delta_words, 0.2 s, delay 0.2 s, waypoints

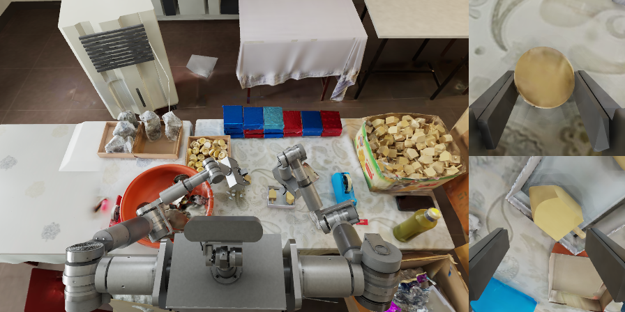R 237 1227 561, 26 97 -2, -58 17 79, 53. L 27 1274 659, 54 83 18, 30 1 -95, 35. Camera 1306, -2 85 53, 100 2 0

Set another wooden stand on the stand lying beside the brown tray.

R left 1 near 1 tipaway 0 open 1 L down 7 near 2 tipaway 0 close 12
